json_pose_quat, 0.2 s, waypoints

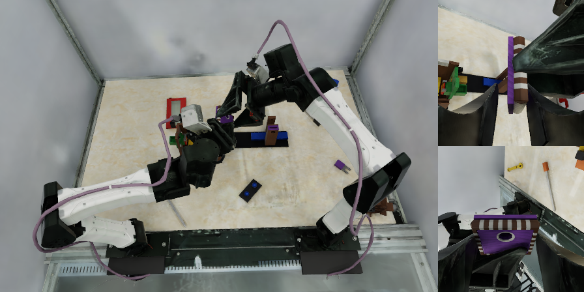R 255 -2 354, 16 82 -55, 4 -56 -83, 68. L 237 7 338, 97 -24 -11, -14 -82 55, 31. Camera -194 7 963, 51 2 -86, -2 -100 -4
{"right": {"position": [0.255, -0.002, 0.354], "rotation": [0.468, -0.880, 0.019, -0.081], "gripper": 0.068}, "left": {"position": [0.237, 0.007, 0.338], "rotation": [0.267, 0.733, 0.127, 0.613], "gripper": 0.031}}

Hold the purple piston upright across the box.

{"right": {"gripper": 0.028}, "left": {"position": [0.240, 0.006, 0.344], "rotation": [0.273, 0.727, 0.128, 0.618], "gripper": 0.030}}
